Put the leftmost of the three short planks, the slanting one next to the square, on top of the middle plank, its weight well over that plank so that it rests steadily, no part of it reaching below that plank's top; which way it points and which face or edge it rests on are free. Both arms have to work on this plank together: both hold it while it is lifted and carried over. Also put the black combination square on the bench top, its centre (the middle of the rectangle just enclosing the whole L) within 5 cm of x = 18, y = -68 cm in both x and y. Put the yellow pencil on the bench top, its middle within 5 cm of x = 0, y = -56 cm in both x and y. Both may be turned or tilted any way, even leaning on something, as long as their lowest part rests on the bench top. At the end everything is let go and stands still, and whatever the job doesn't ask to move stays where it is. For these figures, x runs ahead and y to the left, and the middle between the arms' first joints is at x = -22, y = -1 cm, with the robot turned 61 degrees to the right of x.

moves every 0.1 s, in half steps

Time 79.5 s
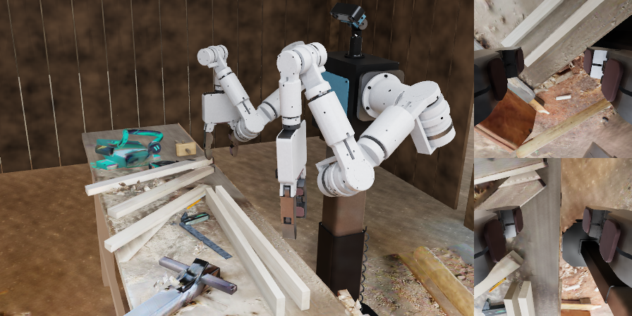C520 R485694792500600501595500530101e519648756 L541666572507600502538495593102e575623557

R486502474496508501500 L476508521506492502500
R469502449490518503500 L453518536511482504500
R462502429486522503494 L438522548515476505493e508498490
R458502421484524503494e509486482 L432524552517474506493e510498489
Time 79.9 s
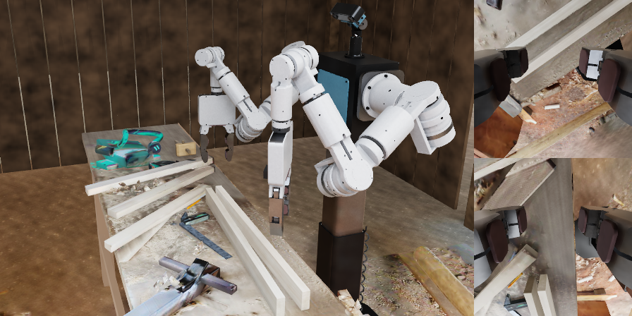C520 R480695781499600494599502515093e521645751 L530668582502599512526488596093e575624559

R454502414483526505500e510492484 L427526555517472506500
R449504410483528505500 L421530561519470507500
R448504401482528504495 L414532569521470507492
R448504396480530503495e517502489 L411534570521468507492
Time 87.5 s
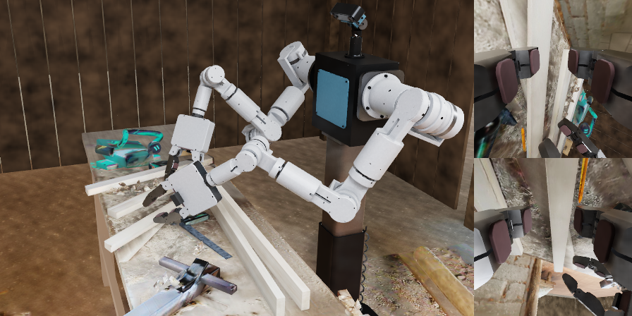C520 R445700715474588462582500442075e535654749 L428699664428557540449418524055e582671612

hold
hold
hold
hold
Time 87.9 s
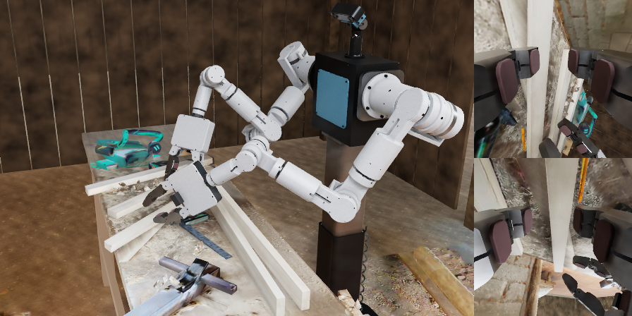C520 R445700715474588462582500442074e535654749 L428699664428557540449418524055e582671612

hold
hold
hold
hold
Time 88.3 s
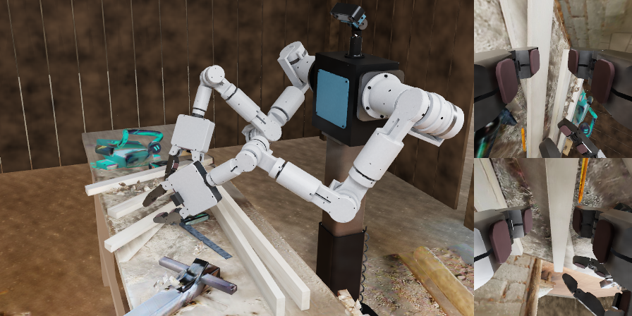C520 R445700715474588462582500442075e535654749 L428699664428557540449418524055e582671612

hold
hold
hold
hold
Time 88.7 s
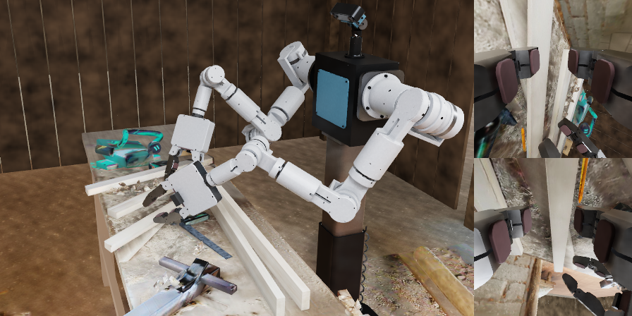C520 R445700715474588462582500442075e535654749 L428699664428557540449418524055e582671612

hold
hold
hold
hold
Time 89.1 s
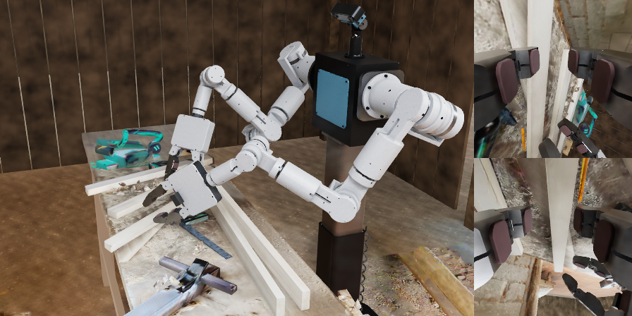C520 R445700715474588462582500442074e535654749 L428699664428557540449418524055e582671612

hold
hold
hold
hold
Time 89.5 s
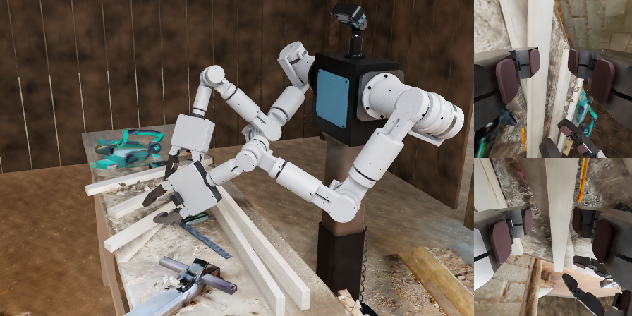C520 R445700715473588462582500442074e535654749 L428699664428557540449418524055e582671612

hold
hold
hold
hold
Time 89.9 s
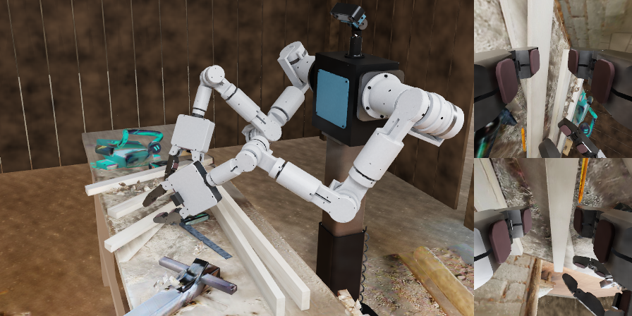C520 R445700715473588462582500442076e535654749 L428699664428557540449418524055e582671612

hold
hold
hold
hold
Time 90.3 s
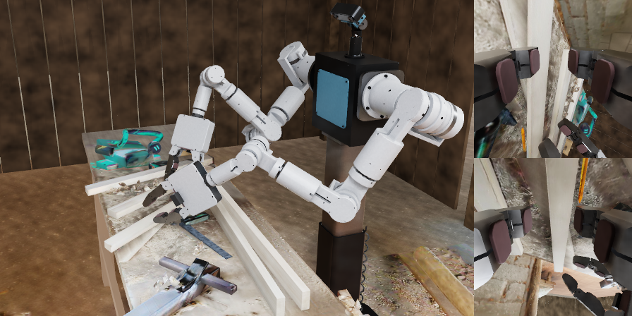C520 R445700715473588462582500442074e535654749 L428699664428557540449418524055e582671612

hold
hold
hold
hold
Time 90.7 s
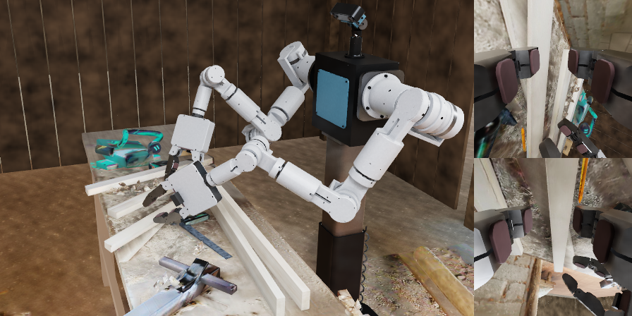C520 R445700715473588462582500442074e535654749 L428699664428557540449418524055e582671612

hold
hold
hold
hold
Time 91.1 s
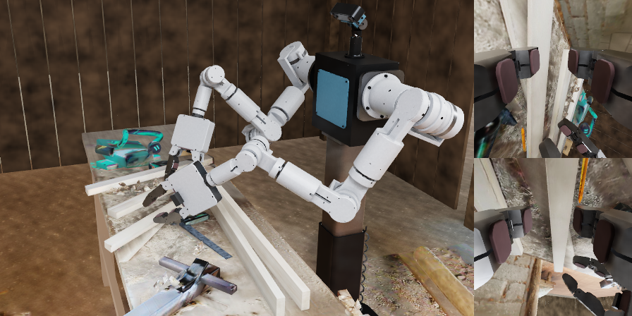C520 R445700715473588462582500442075e535654749 L428699664428557540449418524055e582671612

hold
hold
hold
hold
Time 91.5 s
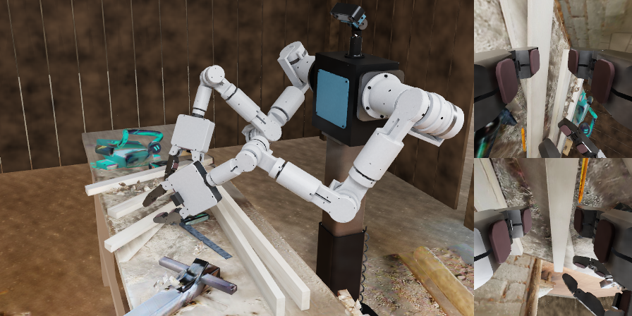C520 R445700715473588462582500442075e535654749 L428699664428557540449418524055e582671612

hold
hold
hold
hold
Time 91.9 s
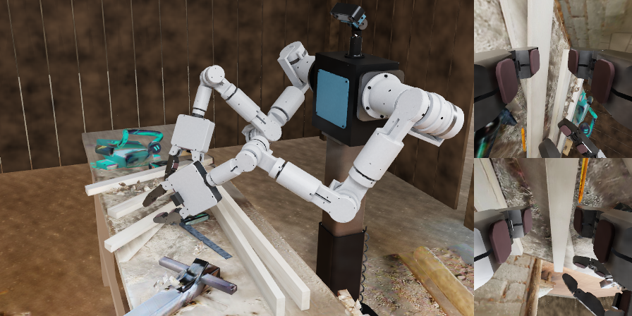C520 R445700715473588462582500442074e535654749 L428699664428557540449418524055e582671612

hold
hold
hold
hold
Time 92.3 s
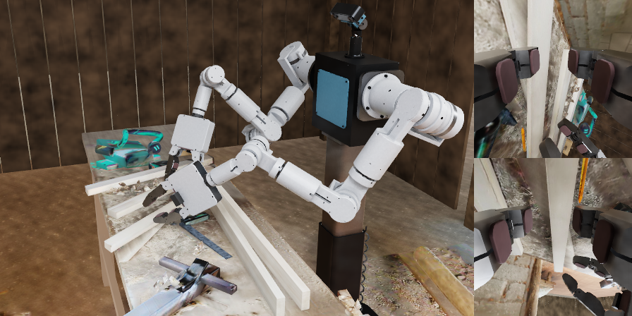C520 R445700715473588462582500442074e535654749 L428699664428557540449418524055e582671612

hold
hold
hold
hold
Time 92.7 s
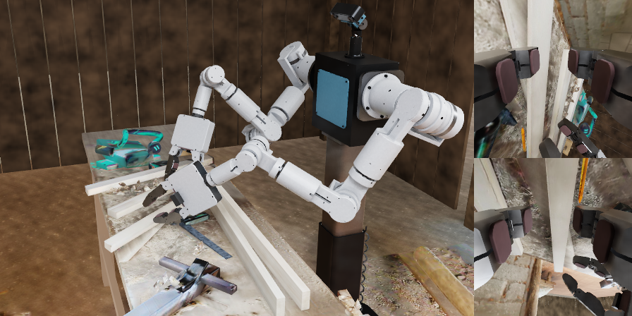C520 R445700715473588462582500442075e535654749 L428699664428557540449418524055e582671612

hold
hold
hold
hold
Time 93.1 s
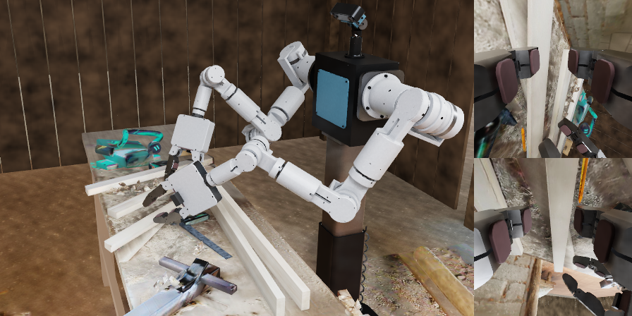C520 R445700715473588462582500442075e535654749 L428699664428557540449418524055e582671612

hold
hold
hold
hold
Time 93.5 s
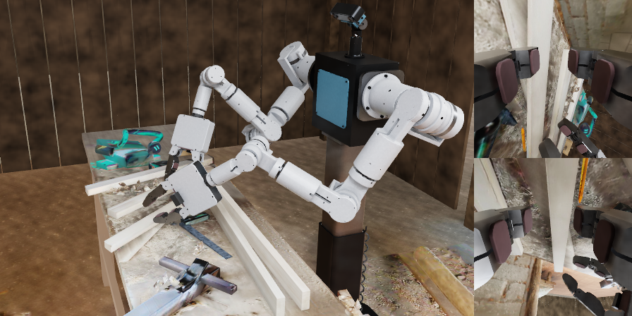C520 R445700715473588462582500442074e535654749 L428699664428557540449418524055e582671612

hold
hold
hold
hold
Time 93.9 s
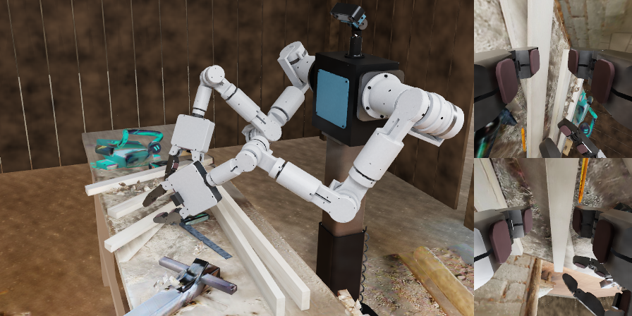C520 R445700715473588462582500442074e535654749 L428699664428557540449418524055e582671612

hold
hold
hold
hold
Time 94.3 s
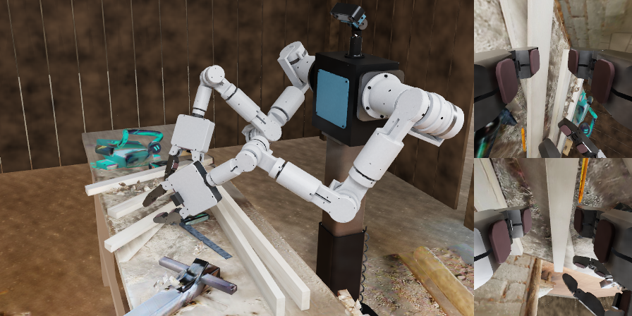C520 R445700715473588462582500442075e535654749 L428699664428557540449418524055e582671612

hold
hold
hold
hold
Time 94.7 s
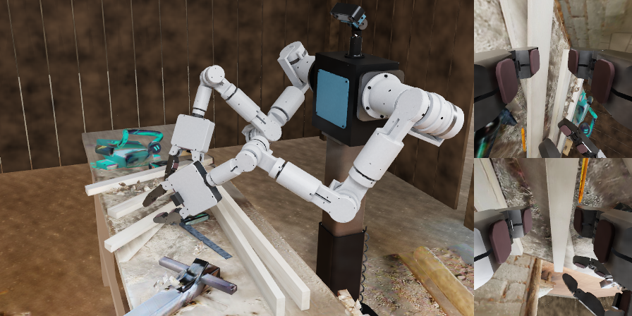C520 R445700715473588462582500442074e535654749 L428699664428557540449418524055e582671612

hold
hold
hold
hold
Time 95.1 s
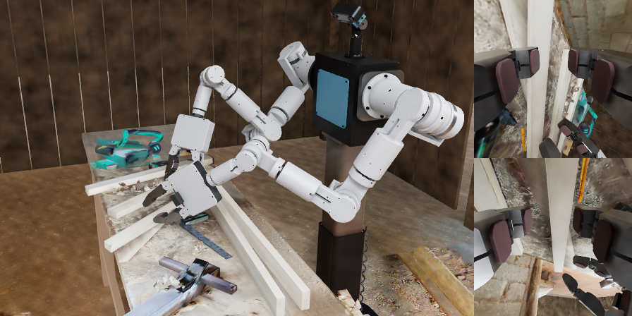C520 R445700715473588462582500442073e535654749 L428699664428557540449418524055e582671612

hold
hold
hold
hold
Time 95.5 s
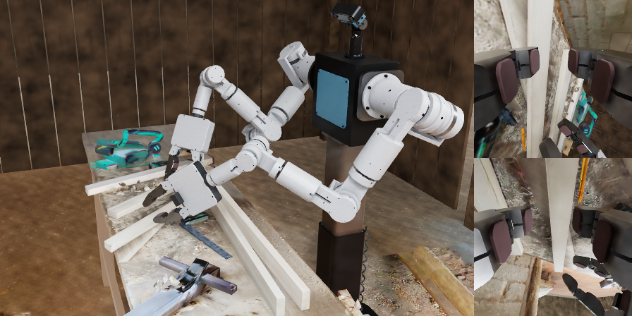C520 R445700715473588462582500442074e535654749 L428699664428557540449418524055e582671612

hold
hold
hold
hold
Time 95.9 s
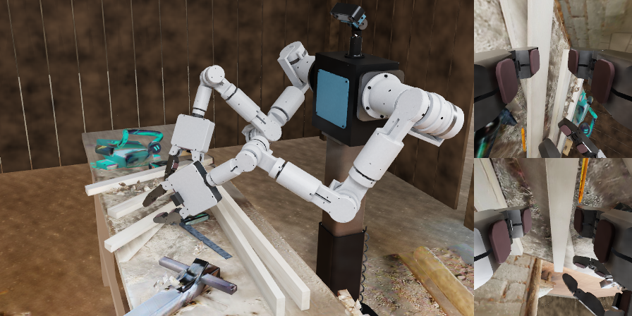C520 R445700715473588462582500442075e535654749 L428699664428557540449418524055e582671612

hold
hold
hold
hold
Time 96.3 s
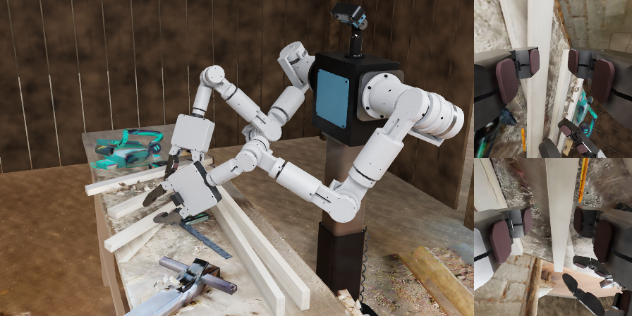C520 R445700715473588462582500442074e535654749 L428699664428557540449418524055e582671612

hold
hold
hold
hold
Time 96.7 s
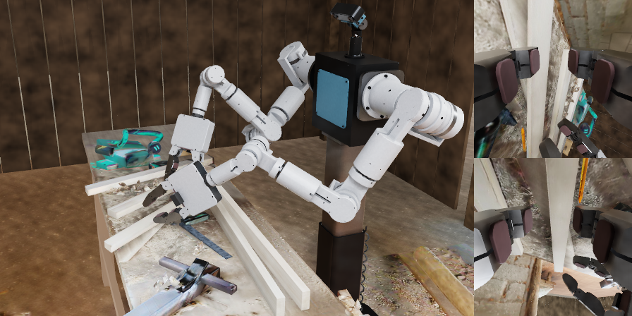C520 R445700715473588462582500442074e535654749 L428699664428557540449418524055e582671612

hold
hold
hold
hold
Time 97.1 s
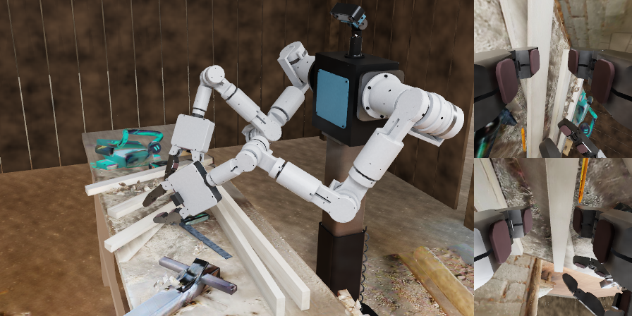C520 R445700715473588462582500442075e535654749 L428699664428557540449418524055e582671612

hold
hold
hold
hold
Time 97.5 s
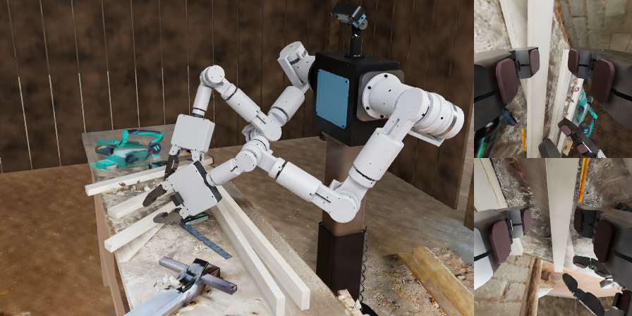C520 R445700715473588462582500442076e535654749 L428699664428557540449418524055e582671612

hold
hold
hold
hold
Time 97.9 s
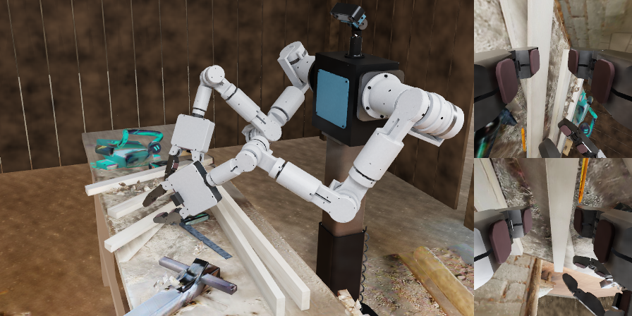C520 R445700715473588462582500442074e535654749 L428699664428557540449418524055e582671612

hold
hold
hold
hold
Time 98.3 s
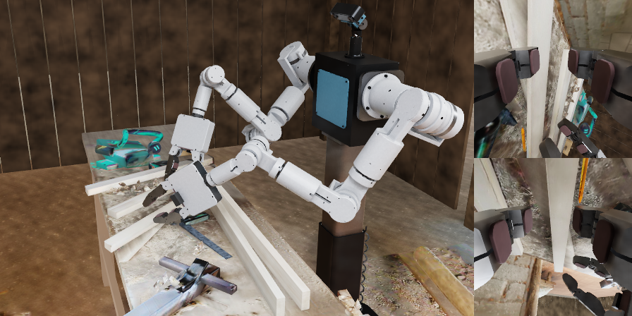C520 R445700715473588462582500442074e535654749 L428699664428557540449418524055e582671612

hold
hold
hold
hold
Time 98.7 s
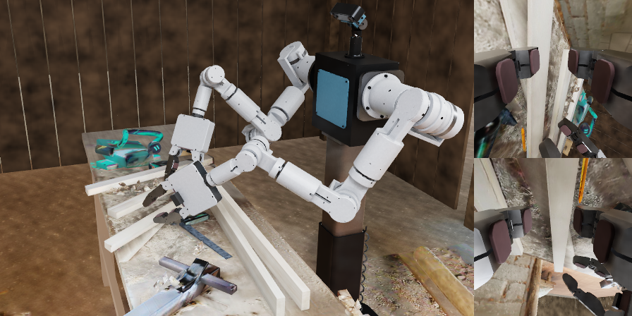C520 R445700715473588462582500442075e535654749 L428699664428557540449418524055e582671612

hold
hold
hold
hold
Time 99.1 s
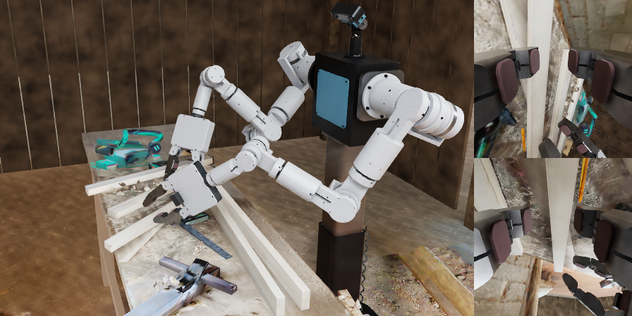C520 R445700715473588462582500442075e535654749 L428699664428557540449418524055e582671612

hold
hold
hold
hold
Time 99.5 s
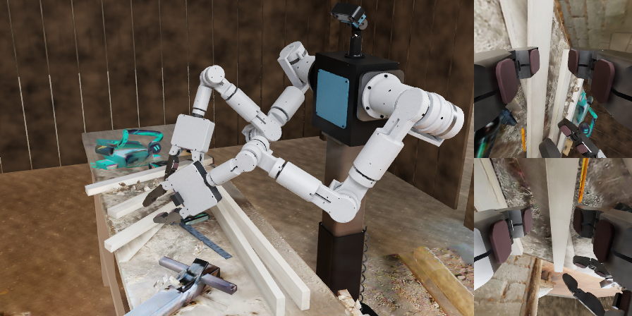C520 R445700715473588462582500442074e535654749 L428699664428557540449418524055e582671612

hold
hold
hold
hold
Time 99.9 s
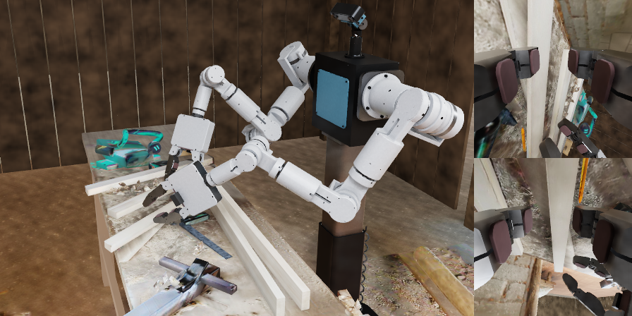C520 R445700715473588462582500442074e535654749 L428699664428557540449418524055e582671612

hold
hold
hold
hold
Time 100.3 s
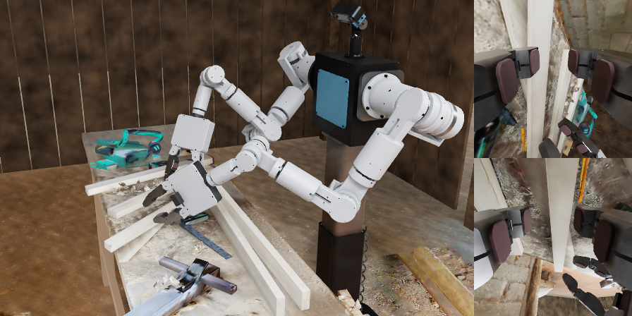C520 R445700715473588462582500442076e535654749 L428699664428557540449418524055e582671612

hold
hold
hold
hold
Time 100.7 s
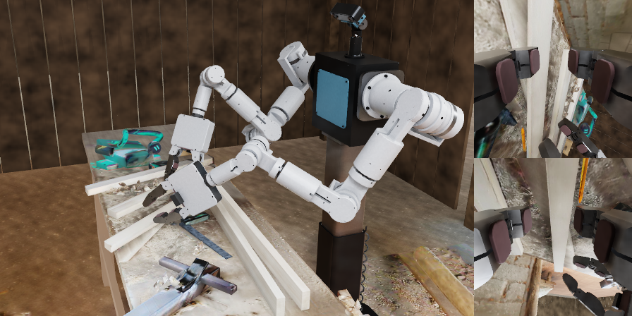C520 R445700715473588462582500442075e535654749 L428699664428557540449418524055e582671612

hold
hold
hold
hold
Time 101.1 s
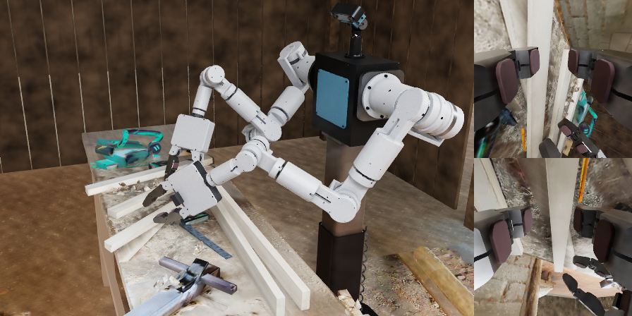C520 R445700715473588462582500442073e535654749 L428699664428557540449418524055e582671612

hold
hold
hold
hold
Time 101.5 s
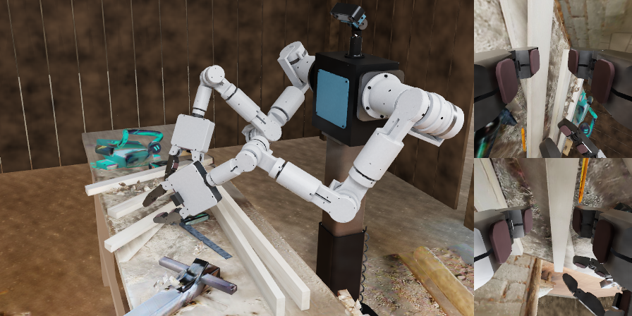C520 R445700715473588462582500442074e535654749 L428699664428557540449418524055e582671612

hold
hold
hold
hold
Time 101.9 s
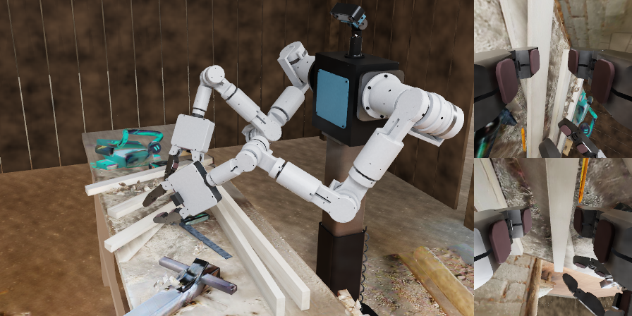C520 R445700715473588462582500442076e535654749 L428699664428557540449418524055e582671612

hold
hold
hold
hold
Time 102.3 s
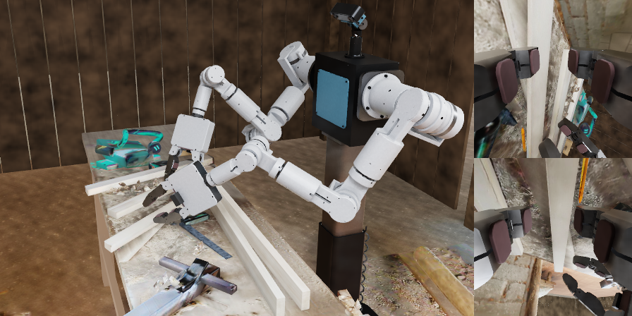C520 R445700715473588462582500442074e535654749 L428699664428557540449418524055e582671612

hold
hold
hold
hold
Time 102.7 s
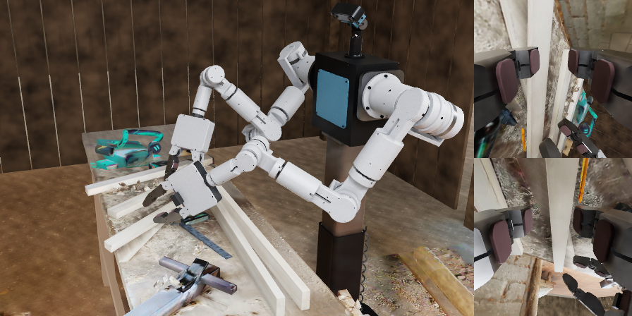C520 R445700715473588462582500442074e535654749 L428699664428557540449418524055e582671612

hold
hold
hold
hold
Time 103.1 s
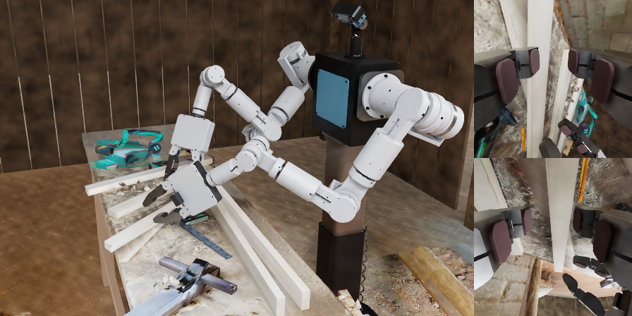C520 R445700715473588462582500442075e535654749 L428699664428557540449418524055e582671612

hold
hold
hold
hold
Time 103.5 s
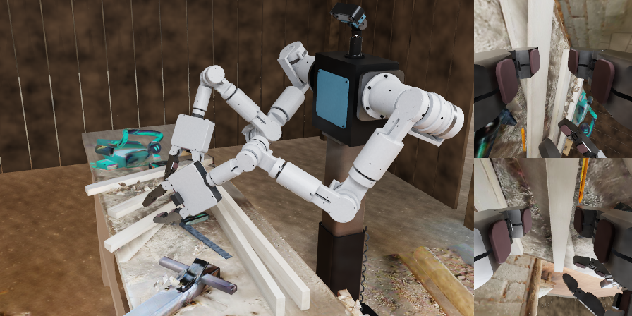C520 R445700715473588462582500442075e535654749 L428699664428557540449418524055e582671612

hold
hold
hold
hold
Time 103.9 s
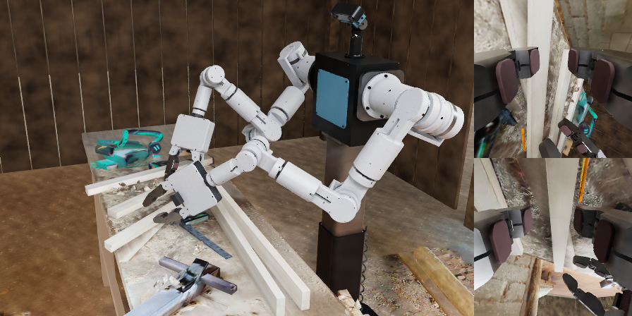C520 R445700715473588462582500442074e535654749 L428699664428557540449418524055e582671612

hold
hold
hold
hold
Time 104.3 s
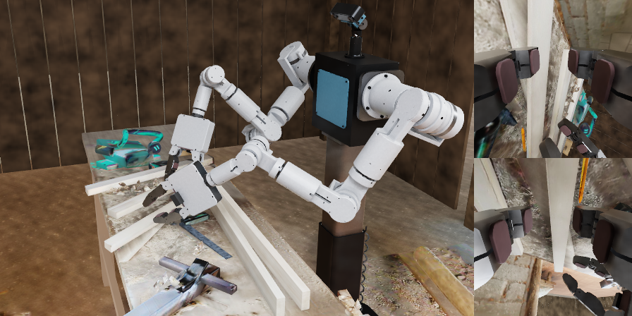C520 R445700715473588462582500442074e535654749 L428699664428557540449418524055e582671612

hold
hold
hold
hold
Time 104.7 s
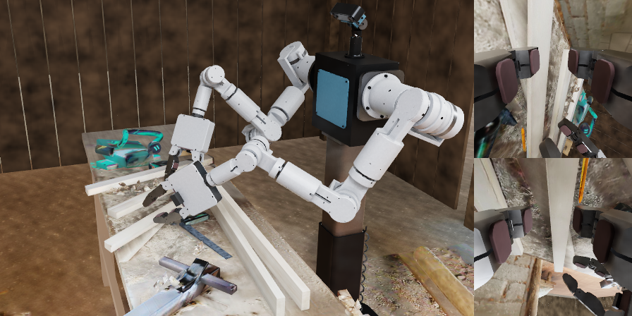C520 R445700715473588462582500442075e535654749 L428699664428557540449418524055e582671612

hold
hold
hold
hold
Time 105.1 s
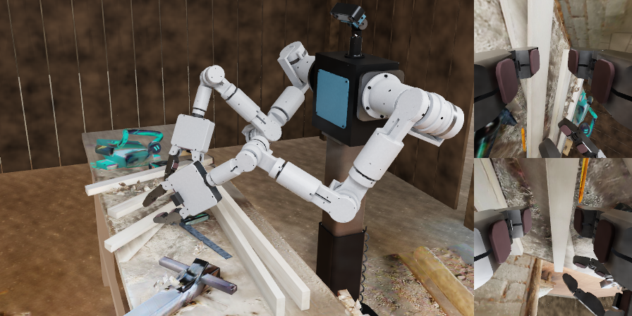C520 R445700715473588462582500442076e535654749 L428699664428557540449418524055e582671612

hold
hold
hold
hold
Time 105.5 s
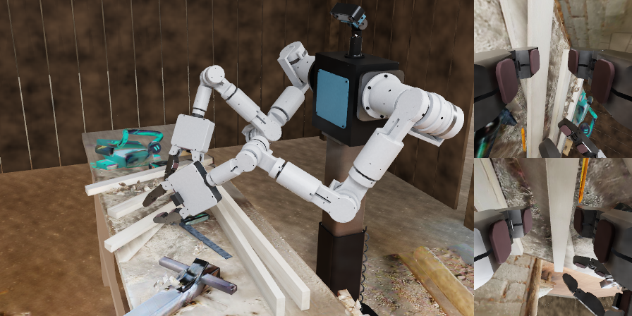C520 R445700715473588462582500442074e535654749 L428699664428557540449418524055e582671612

hold
hold
hold
hold
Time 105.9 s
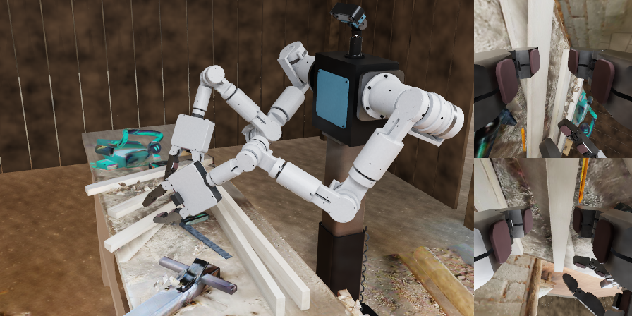C520 R445700715473588462582500442074e535654749 L428699664428557540449418524055e582671612

hold
hold
hold
hold
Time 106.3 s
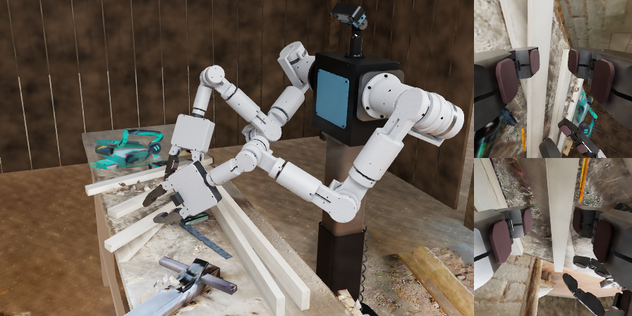C520 R445700715473588462582500442075e535654749 L428699664428557540449418524055e582671612

hold
hold
hold
hold
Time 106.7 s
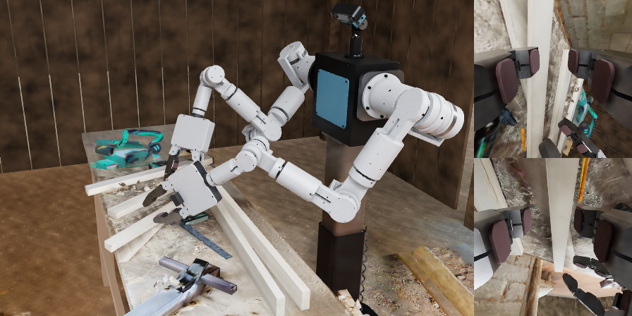C520 R445700715473588462582500442075e535654749 L428699664428557540449418524055e582671612

hold
hold
hold
hold
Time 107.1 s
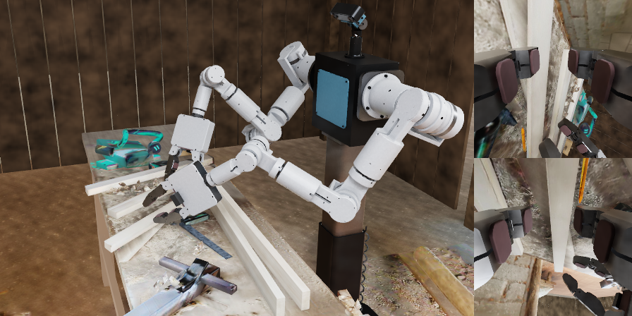C520 R445700715473588462582500442074e535654749 L428699664428557540449418524055e582671612

hold
hold
hold
hold
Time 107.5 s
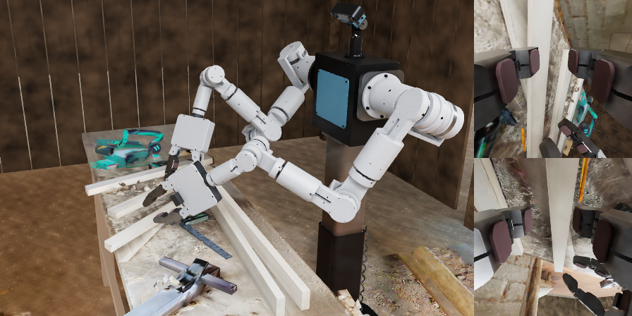C520 R445700715473588462582500442074e535654749 L428699664428557540449418524055e582671612

hold
hold
hold
hold
